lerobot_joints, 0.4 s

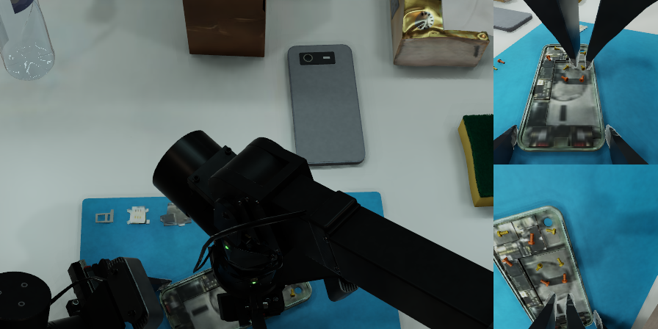R joints 44 122 93 -63 1 125, 287 -17 44, 0 1 -100, -98 -17 0, 9. L joints -27 108 21 58 35 20, 275 52 12, 38 -83 -41, -91 -41 0, 73. Camera 3 0 860, 47 -2 -88, -1 -100 2
{"right_j1.pos": 44.2, "right_j2.pos": 121.8, "right_j3.pos": 93.3, "right_j4.pos": -62.9, "right_j5.pos": 0.8, "right_j6.pos": 124.8, "right_grip.pos": 11, "left_j1.pos": -26.9, "left_j2.pos": 107.9, "left_j3.pos": 21.1, "left_j4.pos": 58.1, "left_j5.pos": 34.6, "left_j6.pos": 20.0, "left_grip.pos": 86}

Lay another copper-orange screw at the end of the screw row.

{"right_j1.pos": 44.1, "right_j2.pos": 122.7, "right_j3.pos": 90.7, "right_j4.pos": -59.6, "right_j5.pos": 1.2, "right_j6.pos": 127.3, "right_grip.pos": 10, "left_j1.pos": -26.9, "left_j2.pos": 107.9, "left_j3.pos": 21.1, "left_j4.pos": 58.1, "left_j5.pos": 34.6, "left_j6.pos": 20.0, "left_grip.pos": 71}
